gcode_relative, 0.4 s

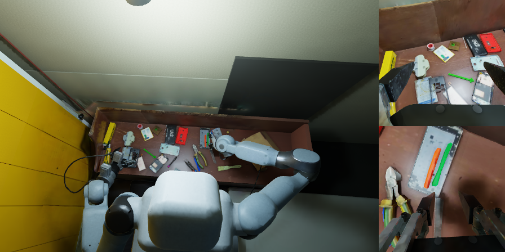R 407 -137 53, 26 12 -96, 42 -91 0, 40. L 298 341 218, 79 -20 -59, -25 -97 -2, 101. Camera 35 -7 1331, 36 2 -93, 6 -100 0

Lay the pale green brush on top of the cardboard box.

T1 G91 G1 X-26.4 Y-19.0 Z0.4 A0.5 B-1.1 C15.9 S39.8
